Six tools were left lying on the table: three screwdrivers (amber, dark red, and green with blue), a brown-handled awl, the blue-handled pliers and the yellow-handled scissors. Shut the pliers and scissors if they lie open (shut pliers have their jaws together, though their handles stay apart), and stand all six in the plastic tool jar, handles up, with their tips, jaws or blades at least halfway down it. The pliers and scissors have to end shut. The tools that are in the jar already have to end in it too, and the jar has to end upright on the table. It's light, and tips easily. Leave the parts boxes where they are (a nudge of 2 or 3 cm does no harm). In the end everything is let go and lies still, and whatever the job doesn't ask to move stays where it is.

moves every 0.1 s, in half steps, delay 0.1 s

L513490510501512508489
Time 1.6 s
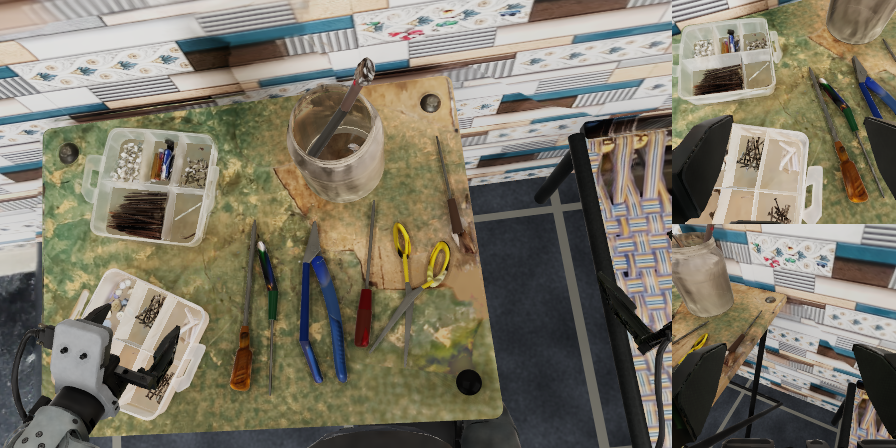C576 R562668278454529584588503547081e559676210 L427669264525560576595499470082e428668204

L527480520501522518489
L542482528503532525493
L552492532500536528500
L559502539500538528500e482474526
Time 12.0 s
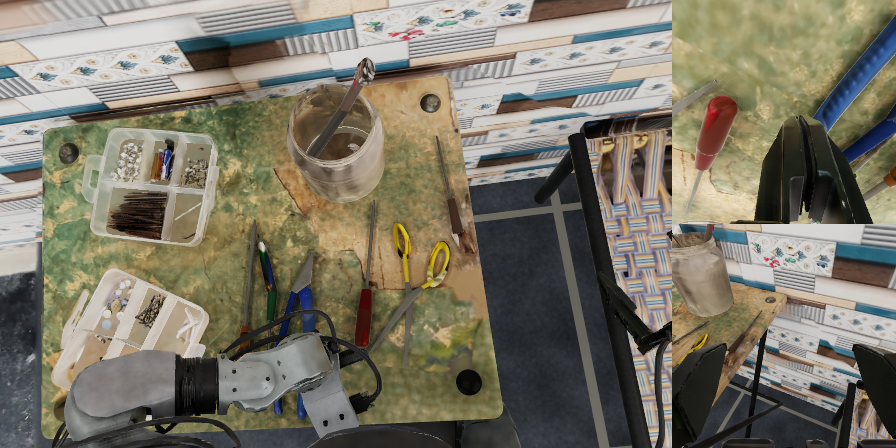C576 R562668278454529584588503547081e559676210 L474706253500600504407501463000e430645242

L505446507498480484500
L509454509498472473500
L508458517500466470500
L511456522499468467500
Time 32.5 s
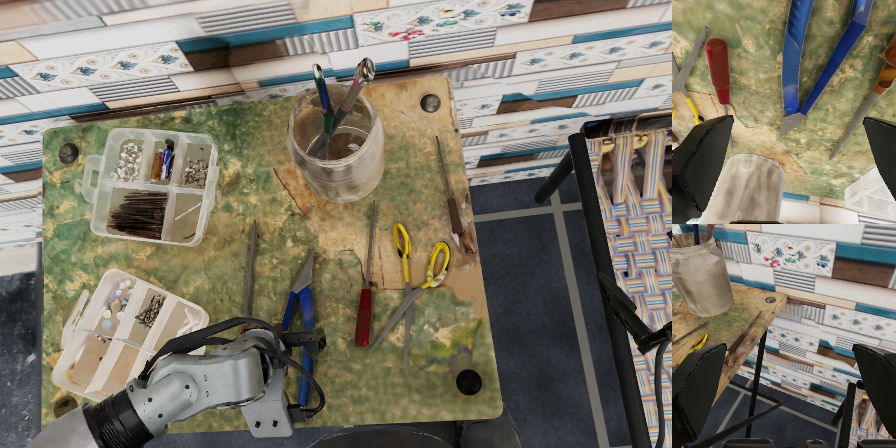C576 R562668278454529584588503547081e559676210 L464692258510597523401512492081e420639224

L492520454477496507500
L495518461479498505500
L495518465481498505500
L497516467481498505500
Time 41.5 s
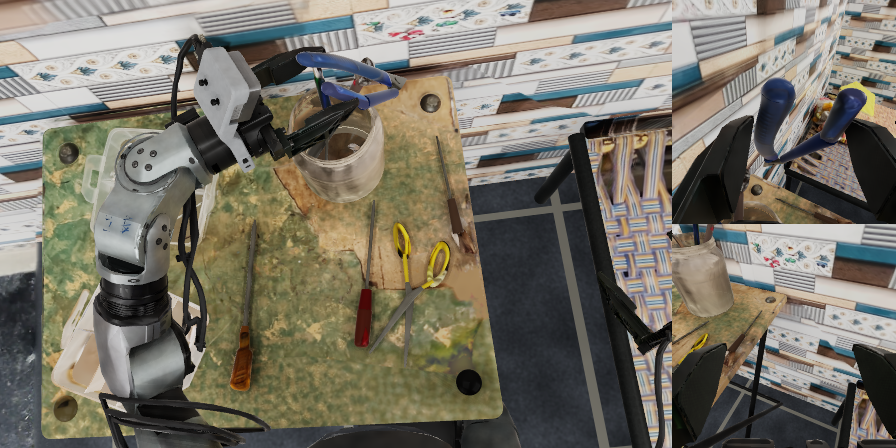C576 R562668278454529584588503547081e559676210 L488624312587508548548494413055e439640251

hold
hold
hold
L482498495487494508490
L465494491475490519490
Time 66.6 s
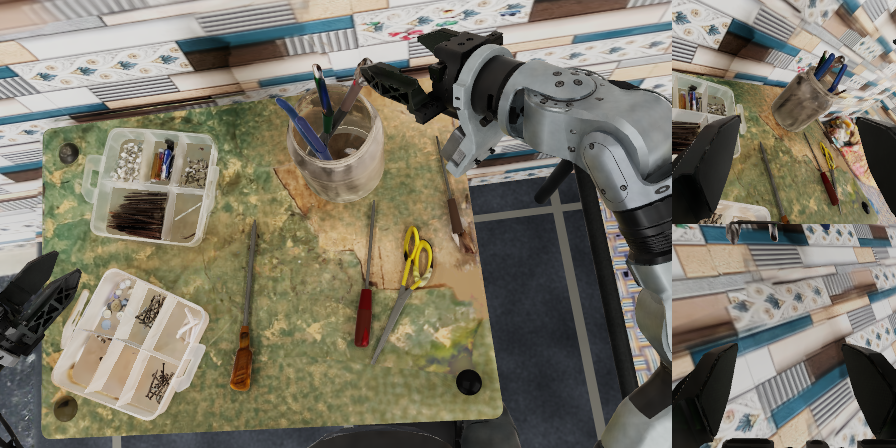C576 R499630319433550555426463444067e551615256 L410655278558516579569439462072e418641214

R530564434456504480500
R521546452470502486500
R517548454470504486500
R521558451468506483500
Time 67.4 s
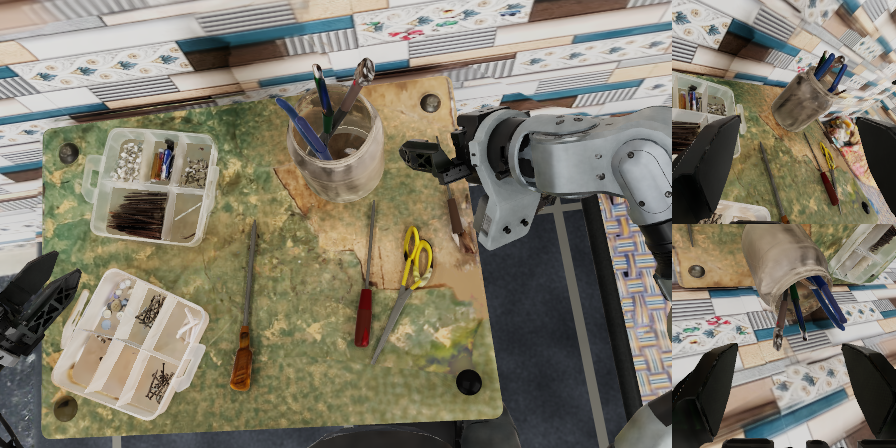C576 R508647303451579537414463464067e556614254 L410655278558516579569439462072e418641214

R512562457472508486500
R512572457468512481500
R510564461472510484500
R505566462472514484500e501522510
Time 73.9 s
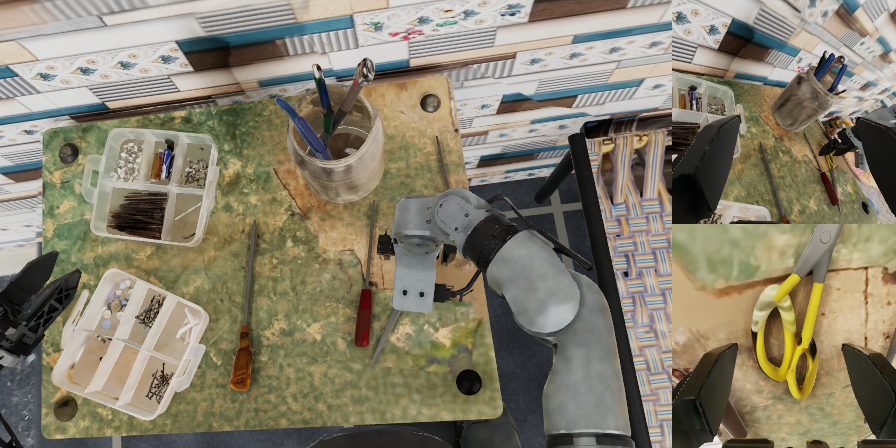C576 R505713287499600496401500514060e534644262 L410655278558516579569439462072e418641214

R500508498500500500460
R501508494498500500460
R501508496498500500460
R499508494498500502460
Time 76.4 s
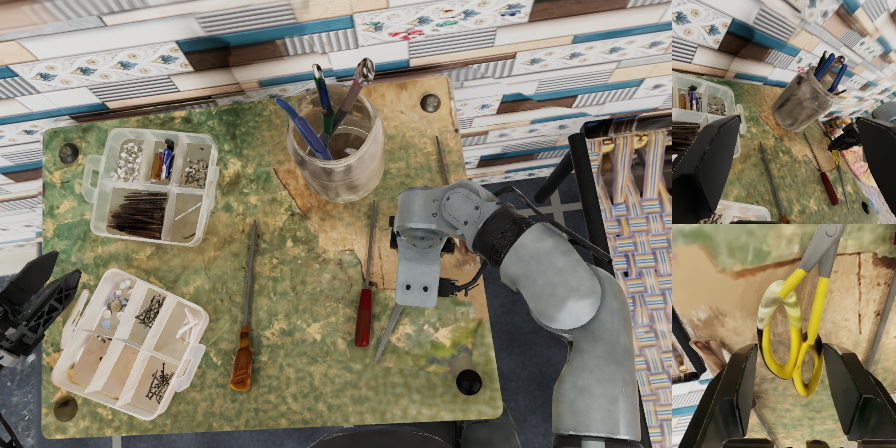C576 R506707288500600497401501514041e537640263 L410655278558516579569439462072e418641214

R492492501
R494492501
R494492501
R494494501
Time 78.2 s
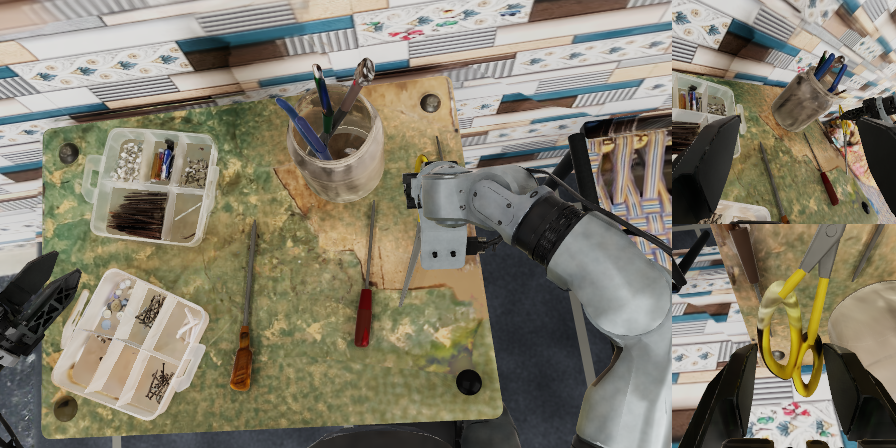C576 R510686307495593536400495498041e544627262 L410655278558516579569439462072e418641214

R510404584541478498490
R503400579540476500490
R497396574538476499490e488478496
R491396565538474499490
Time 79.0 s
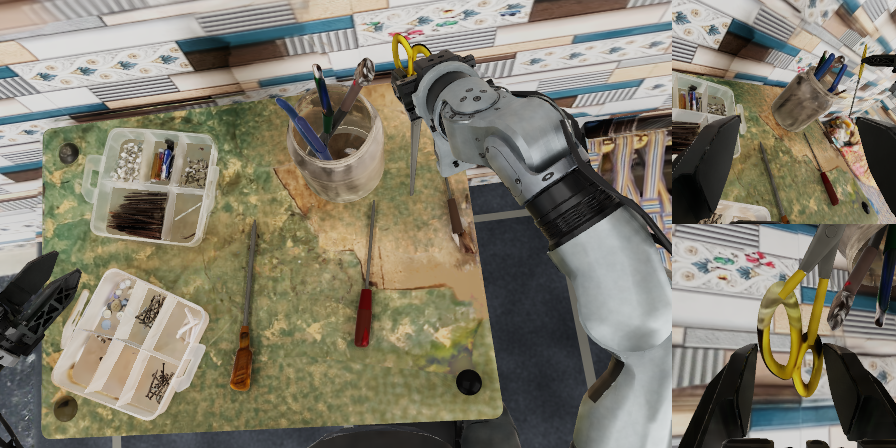C576 R504650329474568569407500464041e539616260 L410655278558516579569439462072e418641214

R469408530534474501490
R465416521534472503490
R460420514534472503490
R459432506534470505490
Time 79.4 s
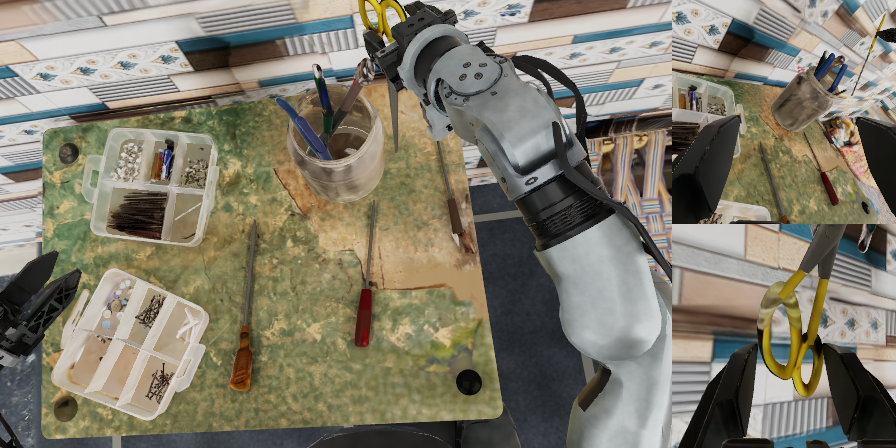C576 R496635333458553574414504448041e536613259 L410655278558516579569439462072e418641214

R455438502534470505490
R454452493533468507490
R459462490531470507490
R471476492523478505490
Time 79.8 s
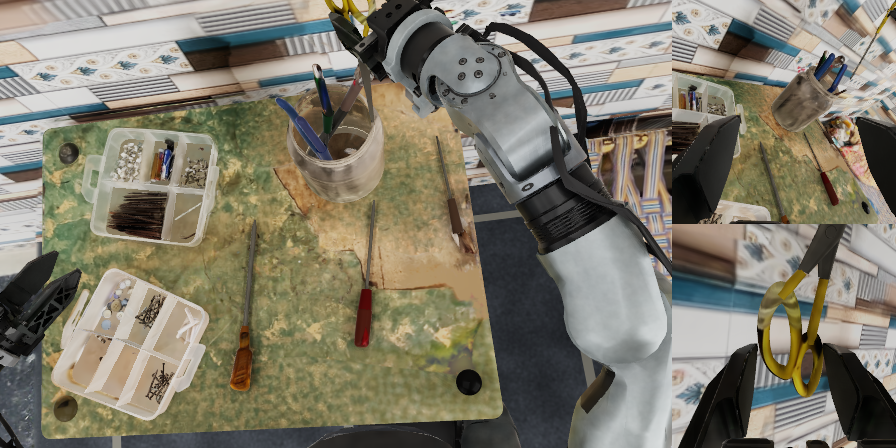C576 R488626332442537573425511435041e537612259 L410655278558516579569439462072e418641214

R475486490521478507490
R479494489519478507490
R480494487519478507490
R483496490517482507490
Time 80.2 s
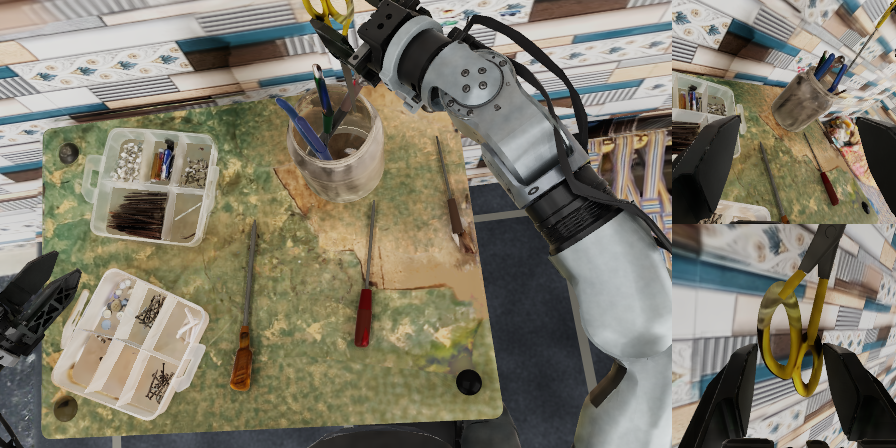C576 R484624330431527567434514426041e540614259 L410655278558516579569439462072e418641214

R491502493517486507490
R495504493515486506490
R493504491515486506490
R493504491515486506490
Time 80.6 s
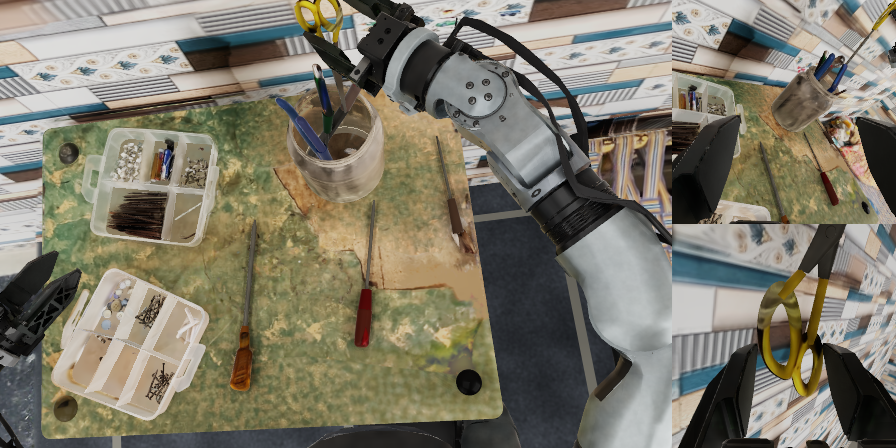C576 R482626328424519562440517422041e542618260 L410655278558516579569439462072e418641214

R497500495512490504490
R498494498508494501490
R500492500
R502496502
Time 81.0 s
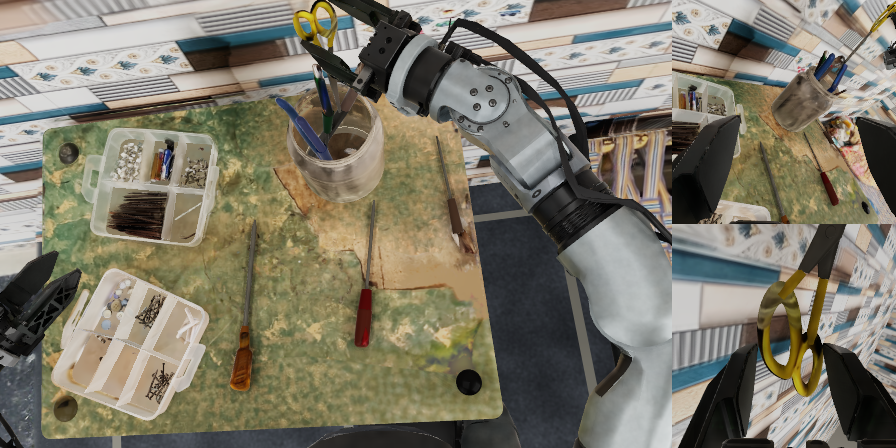C576 R481627327420515559444519419041e543620261 L410655278558516579569439462072e418641214

R502496502
R502496502
R502498502
hold
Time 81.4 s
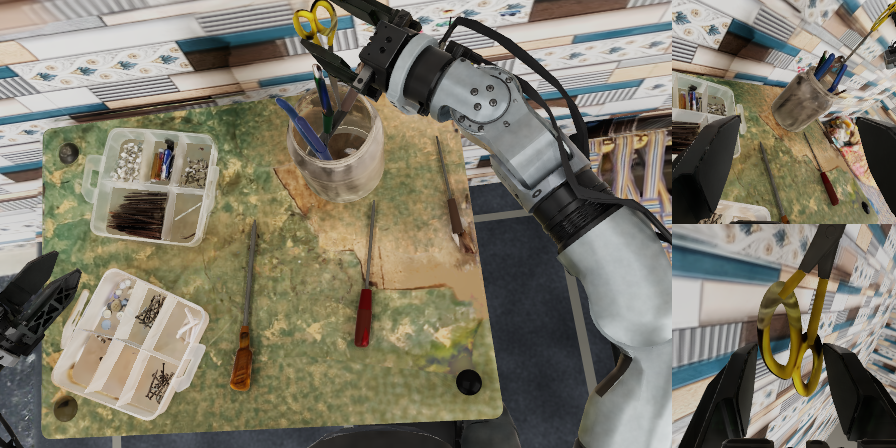C576 R481626327420514559444520419041e543620261 L410655278558516579569439462072e418641214

hold
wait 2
R499520490506492501490
R501538482510484501490
R500554474512482504490
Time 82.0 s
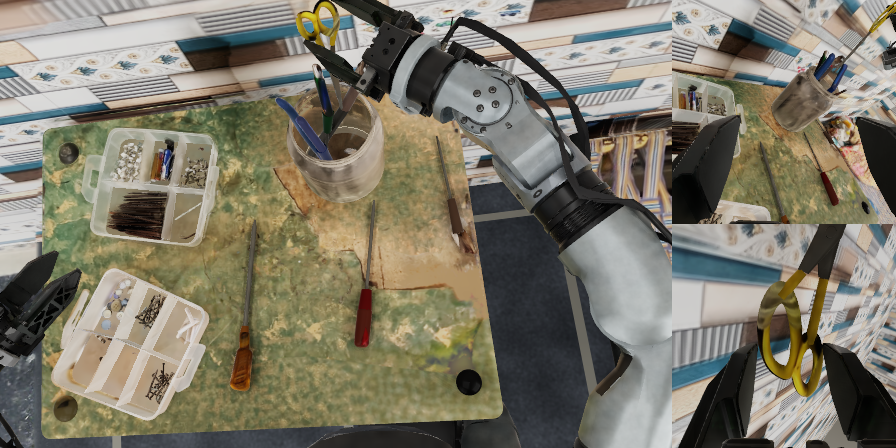C576 R482629327419513557446521419041e544622261 L410655278558516579569439462072e418641214

R498556473509488505490
R497556475507492507490
R497556475507494507490
R497556477507496507490
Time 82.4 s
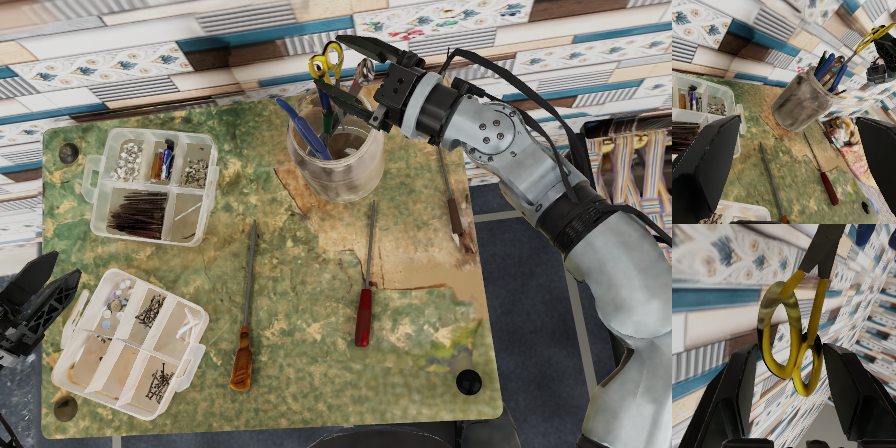C576 R483640323415508552450523416041e547629261 L410655278558516579569439462072e418641214

R495558475507494505490
R495558475507494505490
R497558477507494507490
R501552482505496507490
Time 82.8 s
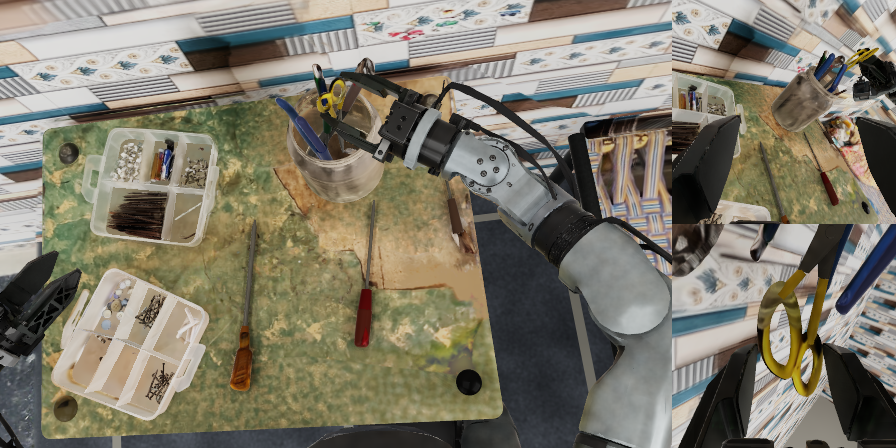C576 R482652319413503550452524415041e548637261 L410655278558516579569439462072e418641214

R500542484505498505490
R502532486506498503490
R499520492
R501518494
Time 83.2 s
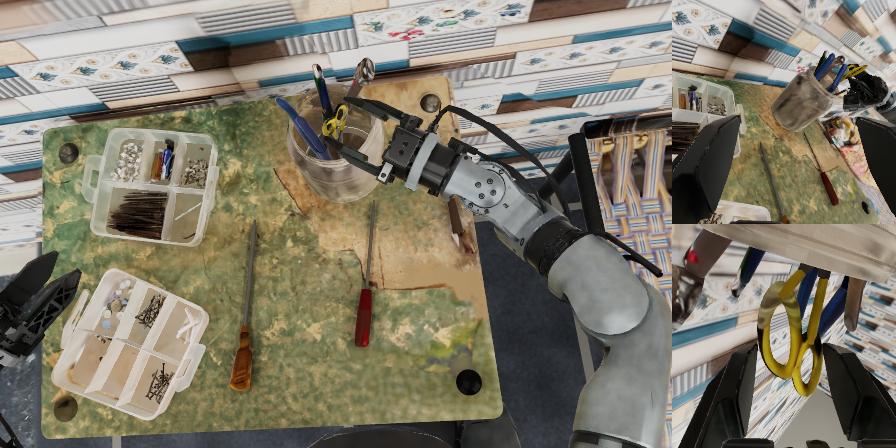C576 R482660316413500549453524415041e547644261 L410655278558516579569439462072e418641214

R501518494502498502490
R499522492
R499518494e488508500
R501514494e488504502
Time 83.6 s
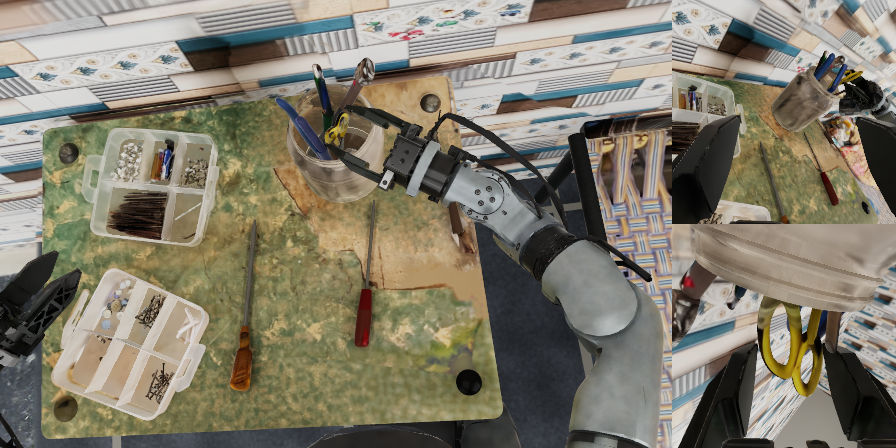C576 R482663315412498548453525415041e546647260 L410655278558516579569439462072e418641214

R503516496500500502490
R504514499
R502512498
R502508500
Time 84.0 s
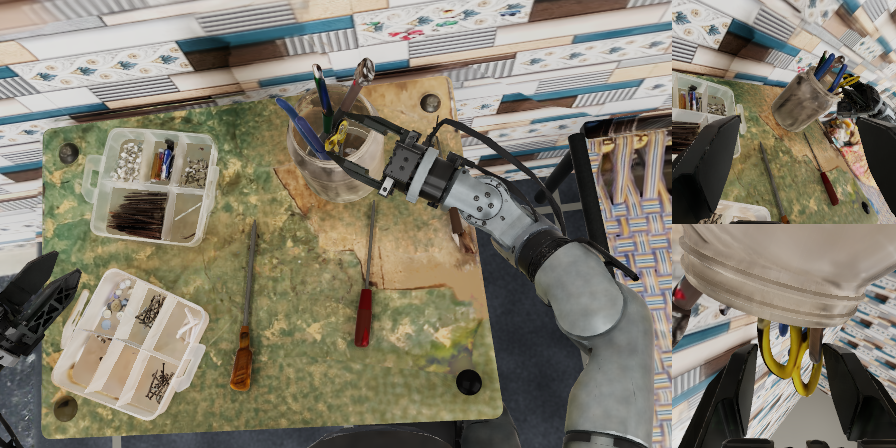C576 R482666314412497547454526415041e544648260 L410655278558516579569439462072e418641214

R502504500
hold
hold
hold
hold
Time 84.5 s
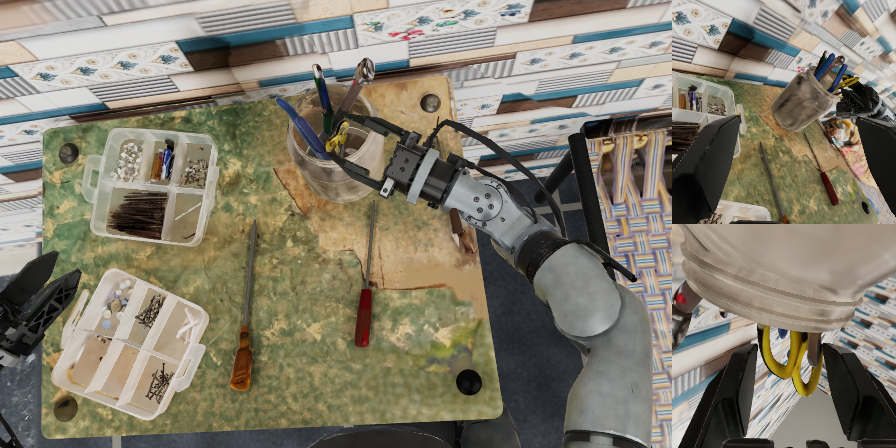C576 R482666314412497547454526415041e544648260 L410655278558516579569439462072e418641214

hold
hold
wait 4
R500500500500500502518
R500500500500500502518
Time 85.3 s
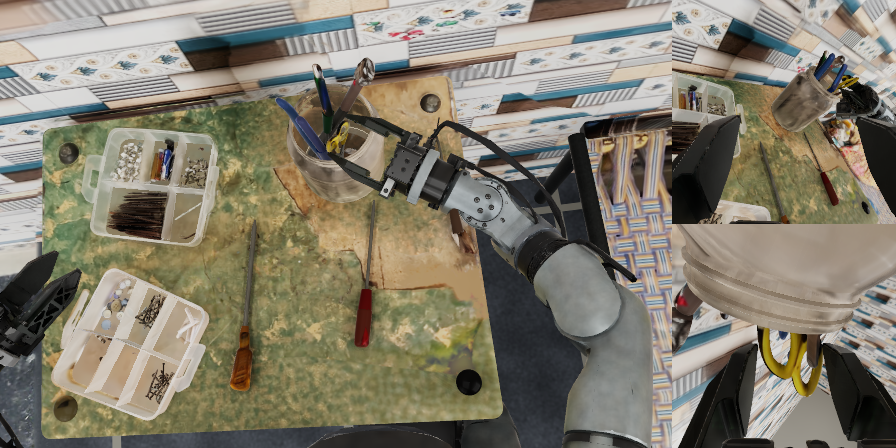C576 R482666314412497547454525415041e544648260 L410655278558516579569439462072e418641214

R500500500502500500515
hold
hold
hold
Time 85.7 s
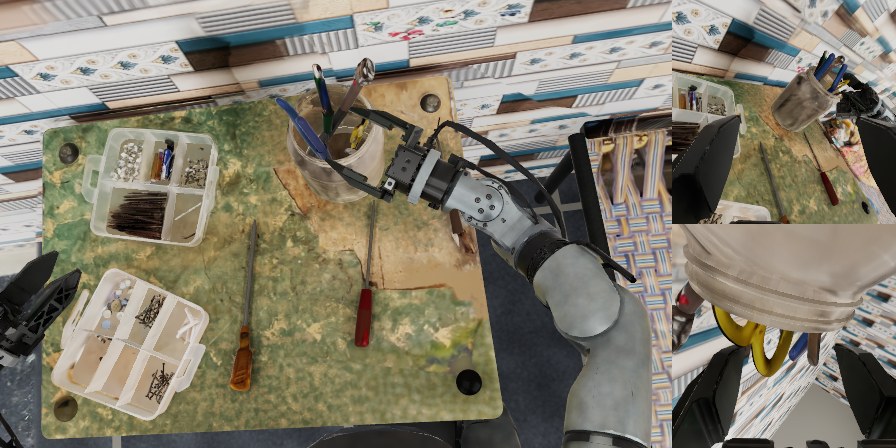C576 R483666314412496547453525415057e544649260 L410655278558516579569439462072e418641214

hold
R518488490
R535474481
R540478471492502499500
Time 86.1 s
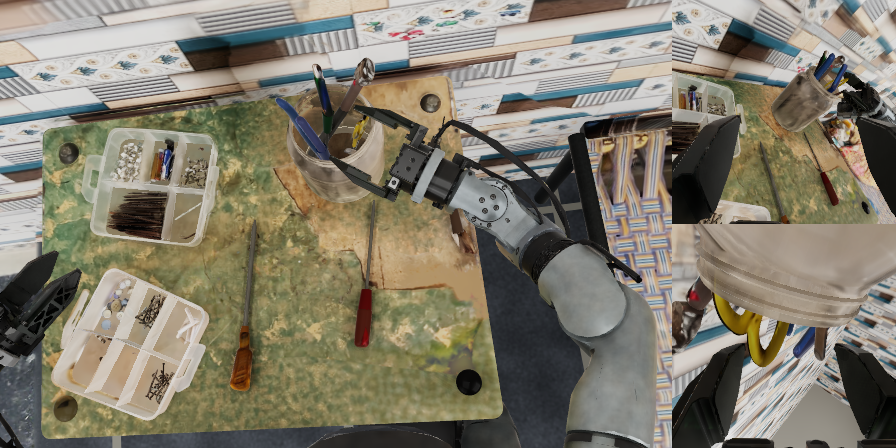C576 R486665314413497549452526416057e546647260 L410655278558516579569439462072e418641214

R533488470486504498500
R527516480477514495500
R521536491471522492500
R521554495467524489500
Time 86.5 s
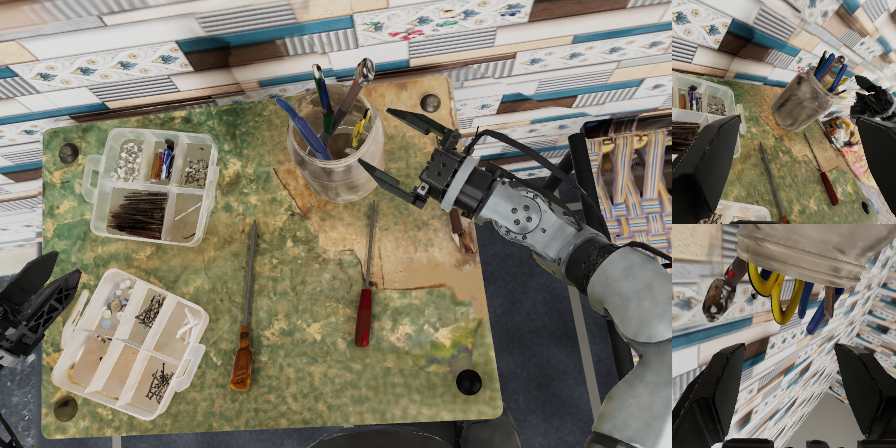C576 R493663312417503556446520418057e555640258 L410655278558516579569439462072e418641214

R526560500465526487500e506480499
R534568501465530489482e504486499
R540574502465530489482
R545580496465530489490
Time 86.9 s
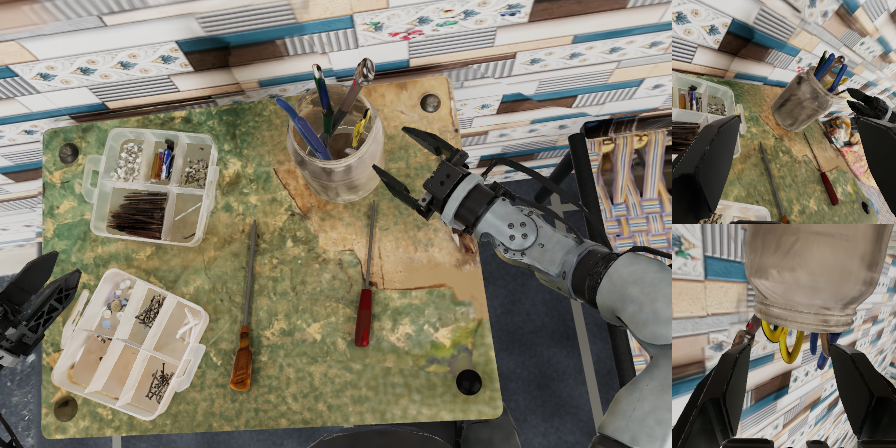C576 R497673311427520566435509425045e557637258 L410655278558516579569439462072e418641214

R546578492465530487500
R548576487465530487500
R548574479464530487500
R549566471464530487500
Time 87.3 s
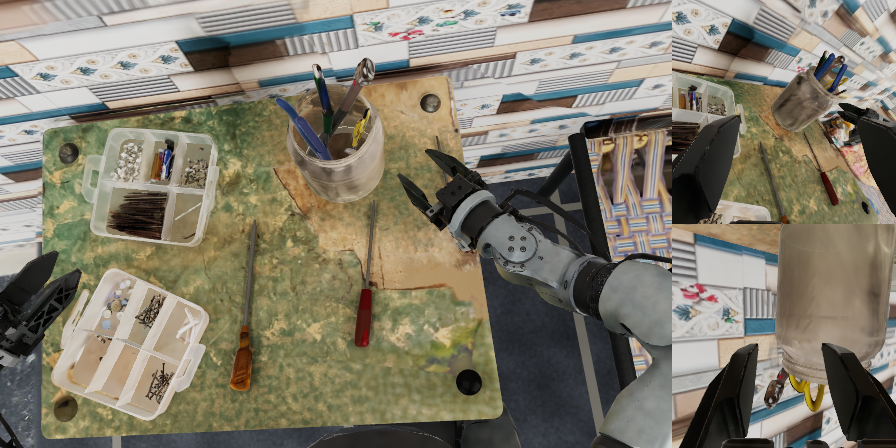C576 R505686311442538572422501437040e558637257 L410655278558516579569439462072e418641214

R548562464464530485500
R545550456466530485500
R539538453468528485500
R525524463477518491500
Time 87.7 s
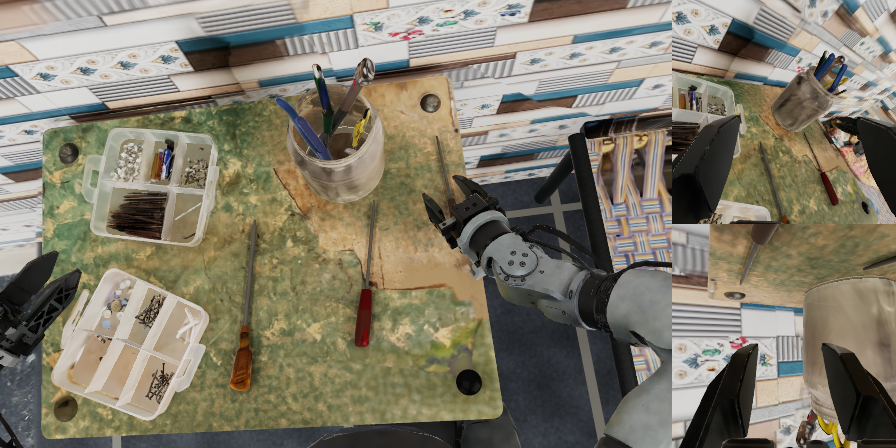C576 R513695306460556572412497453040e559636256 L410655278558516579569439462072e418641214

R520516462479514491500
R519510464481516491500
R519510464481516491500
R513510467483512493500
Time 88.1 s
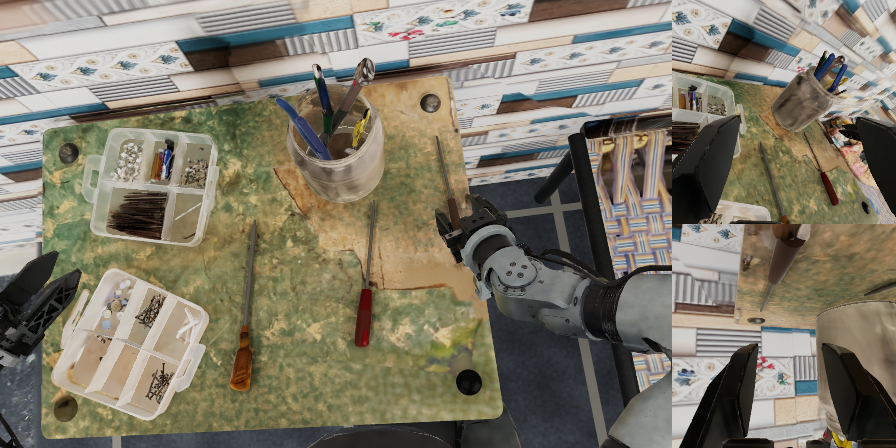C576 R517697300471566569407498463040e561633255 L410655278558516579569439462072e418641214

R510508473485510494500
R510506475487510494500
R507506477489510494500e505502497
R507506479489510494500
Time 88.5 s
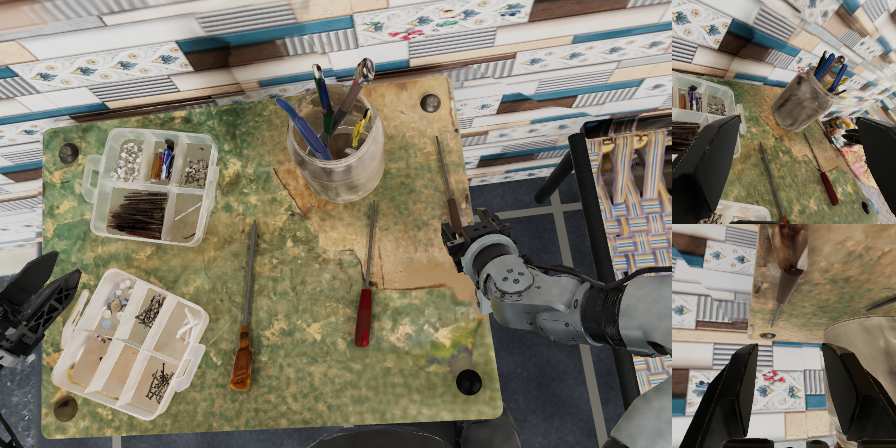C576 R519698297479572566404499470040e561632255 L410655278558516579569439462072e418641214

R505506480488508496500
R503506480488506496500
R500504486492504497500
R499502490
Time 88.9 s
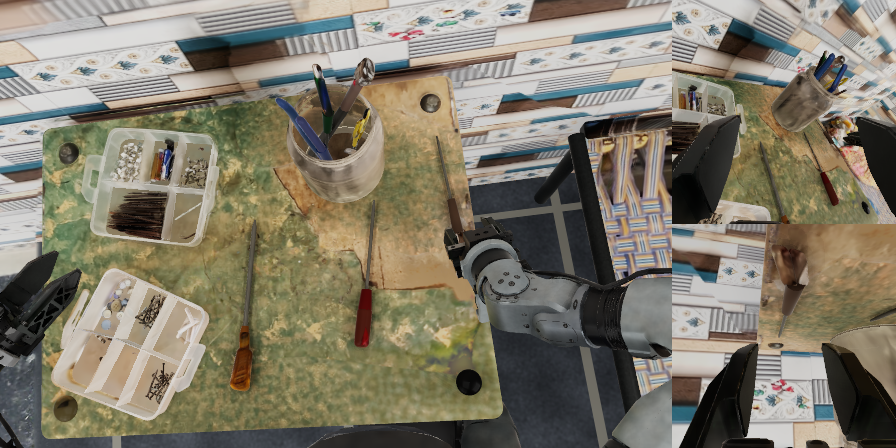C576 R520698295484576563403500476040e561632255 L410655278558516579569439462072e418641214

R497502493
R497502493
R497502493
R497502495
R497500495
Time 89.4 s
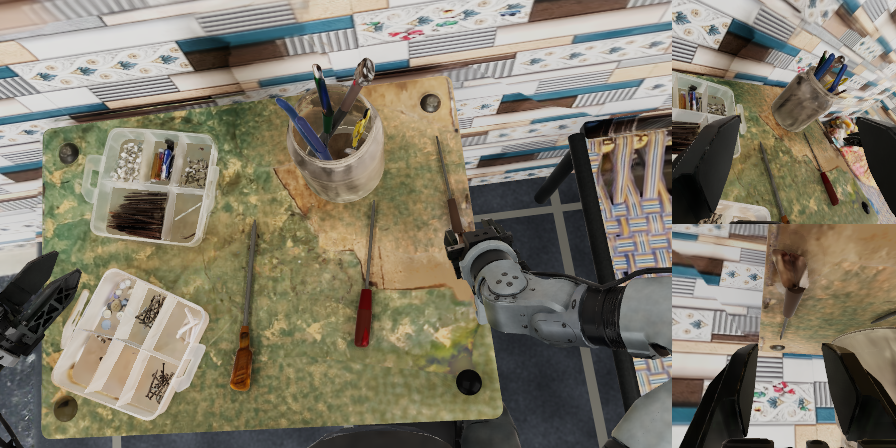C576 R520698294485577562403501476040e561632255 L410655278558516579569439462072e418641214

hold
hold
hold
hold
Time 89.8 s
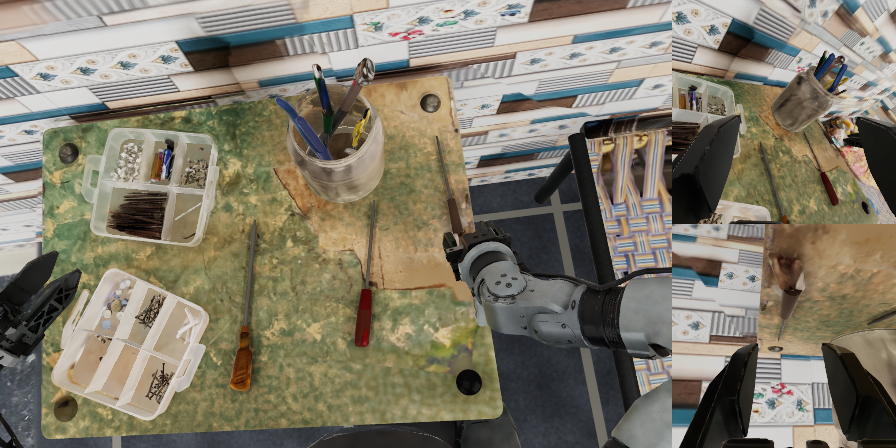C576 R520698294485577562403500476040e560632255 L410655278558516579569439462072e418641214

R497530504494506499500
R495560505488514498500
R499556510488514498500
R506540517496510499500
R506534515
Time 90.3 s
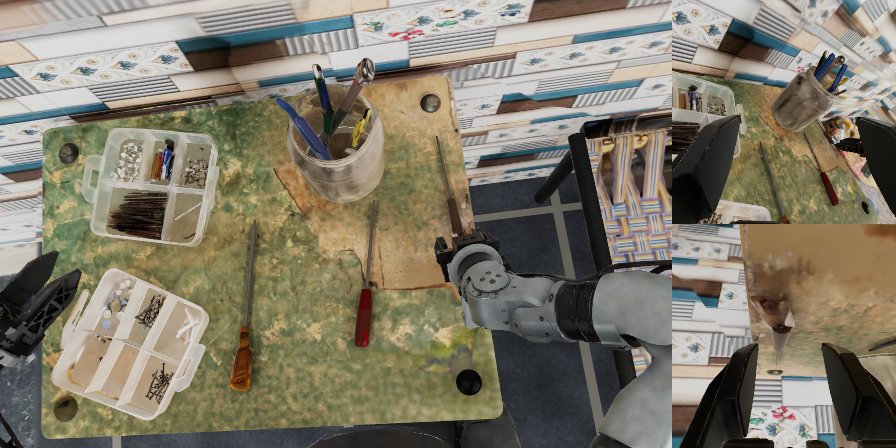C576 R518707294488581557402500480040e557637258 L410655278558516579569439462072e418641214

R503532510
R505522511
R505514507
R504508503
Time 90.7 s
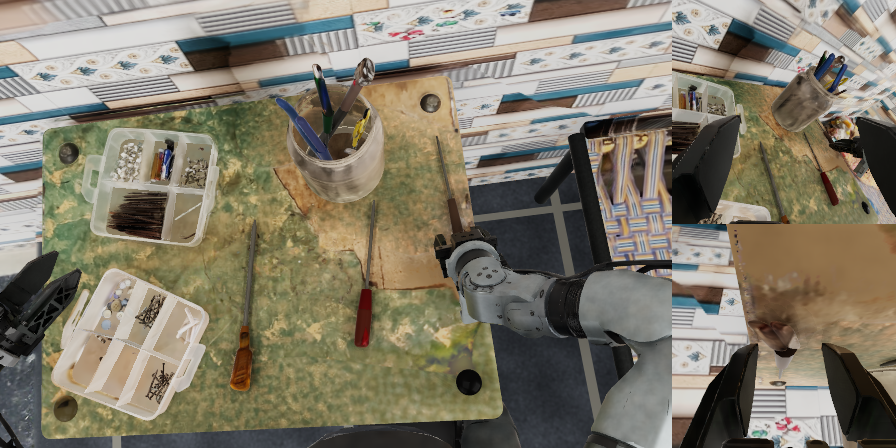C576 R518711295489581557402499482040e555640258 L410655278558516579569439462072e418641214

R502504502500500498460
R502504500500500498460
R504504501500500498475
R504504499500500498483
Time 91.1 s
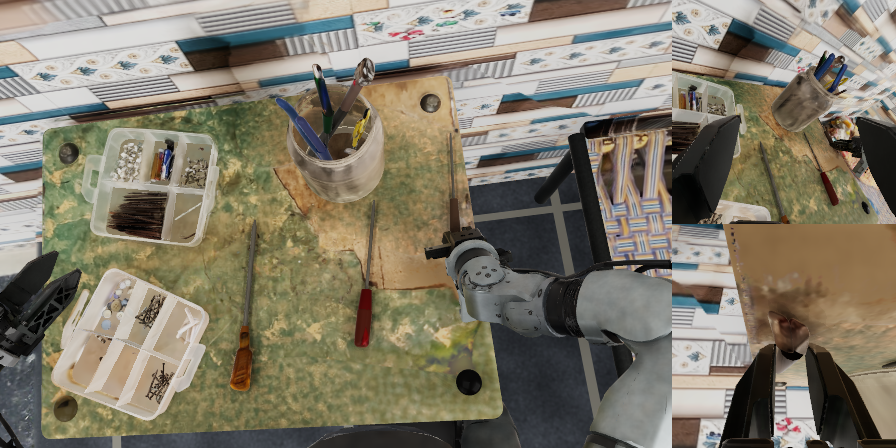C576 R518712296489581557402499482016e555641258 L410655278558516579569439462072e418641214

R504504499500500498484
R504504499500500500484
R502486498
R502466498
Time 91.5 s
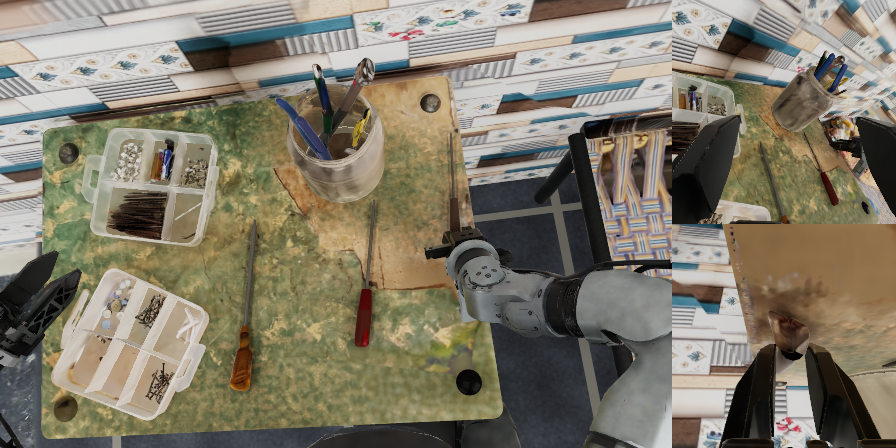C576 R519711296489581558402499482016e555640258 L410655278558516579569439462072e418641214

R496450497500504502490
R486444496499508508490
R473446494497520518490
R465444493496528526490
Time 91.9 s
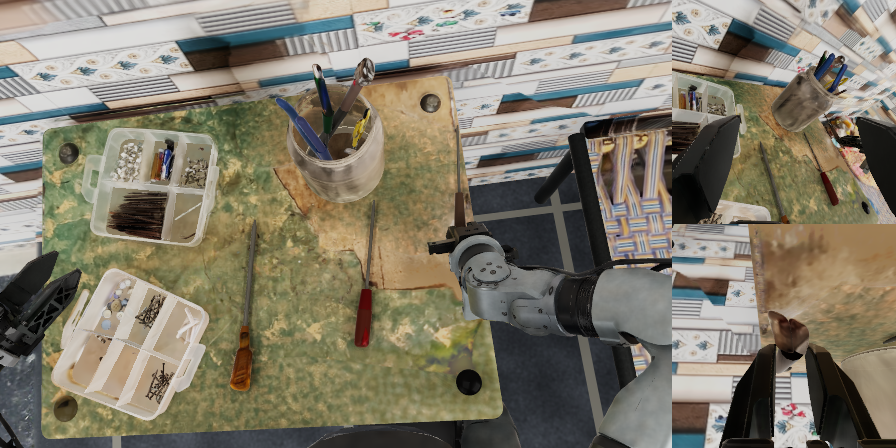C576 R519704296491581558401499486016e557636258 L410655278558516579569439462072e418641214

R452436493495532532490
R446426494497532534490
R440418493495532536490e498496502
R438414495495532538490e493496503
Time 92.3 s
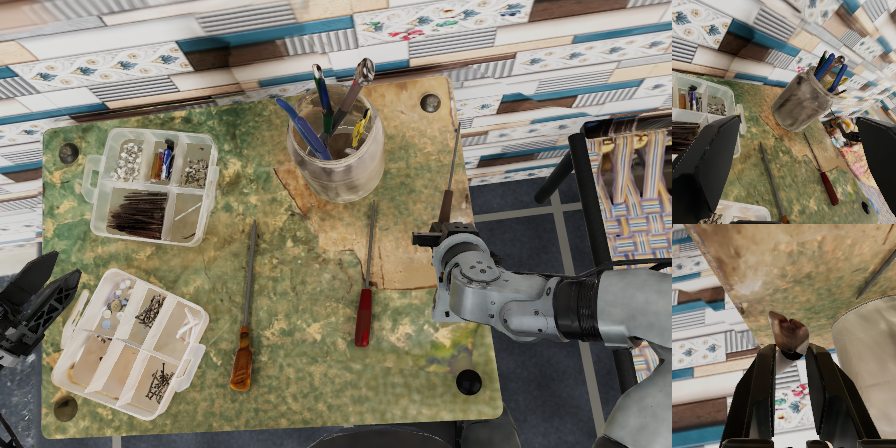C576 R512694294488581558402483505016e557633258 L410655278558516579569439462072e418641214

R434406497494530540490
R434404499495530538490
R435402501495528538490
R439402501492528539490
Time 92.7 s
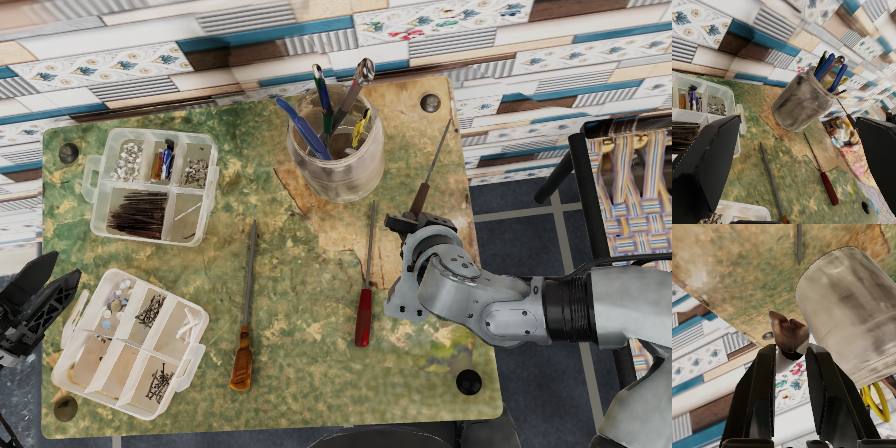C576 R502679294483580557410464524016e554632259 L410655278558516579569439462072e418641214

R445400506492528539490
R446400508490528539490
R452402513490528541490
R456404514490528541490
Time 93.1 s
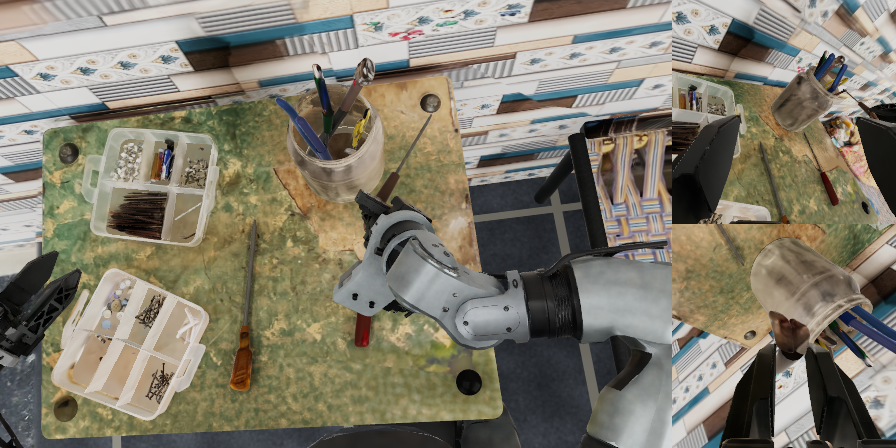C576 R492664294475579556424448539016e549629261 L410655278558516579569439462072e418641214

R461406517490528541490
R463408519490528541490
R469412522488528541490
R471414522488526541490
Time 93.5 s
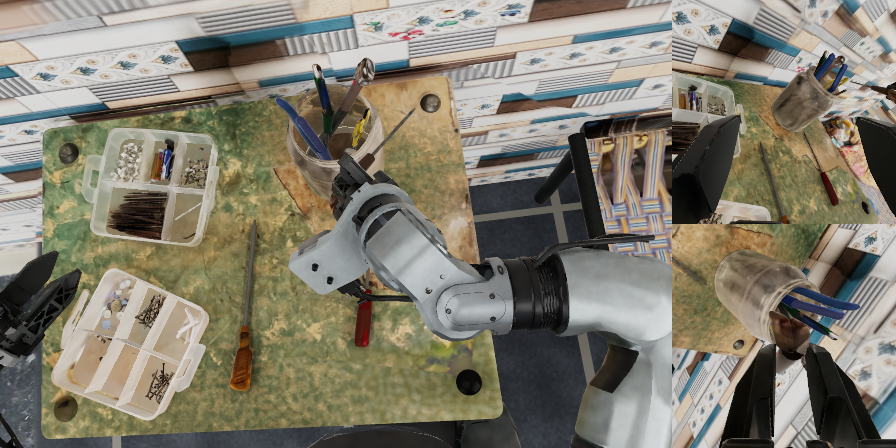C576 R486650297466576555445437554016e543625262 L410655278558516579569439462072e418641214

R477420523486526540490
R478426523486524540490
R482432524486524540490
R484436524486524540490e480476495
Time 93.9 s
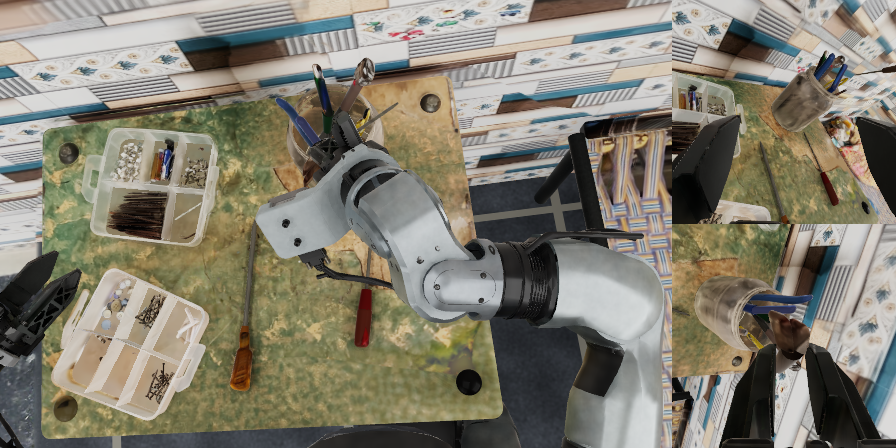C576 R482638301458573554468433567016e538622262 L410655278558516579569439462072e418641214

R488440527486526540490e480478495
R488448525484524538490
R490458525484524538490
R494460525486524538490
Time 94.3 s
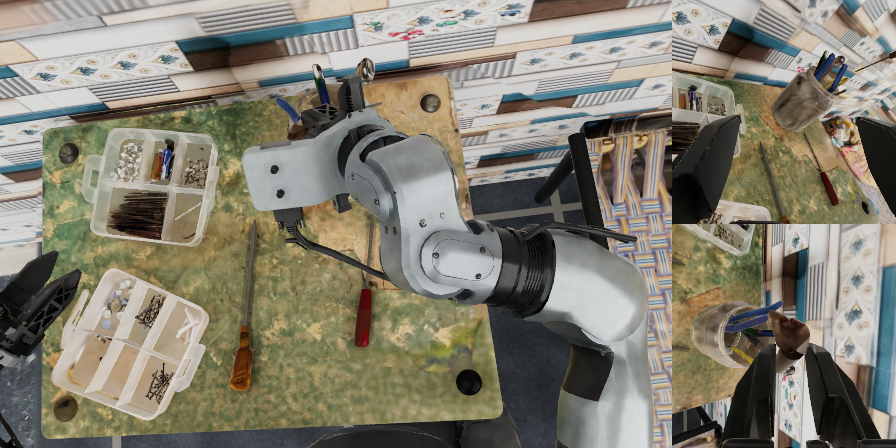C576 R480631306452569554494436576016e535620262 L410655278558516579569439462072e418641214

R496466526484524538490
R499472524484524538490
R501484524482524538490
R501490522482524538490
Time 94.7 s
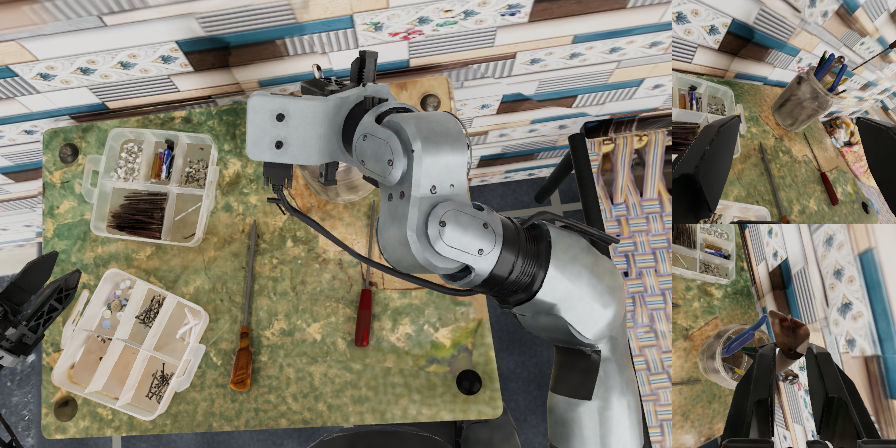C576 R480628310446563555519445582016e531621262 L410655278558516579569439462072e418641214

R501498520482522538490
R502502516485522534490
R501498510490514525490
R499496506493510517490
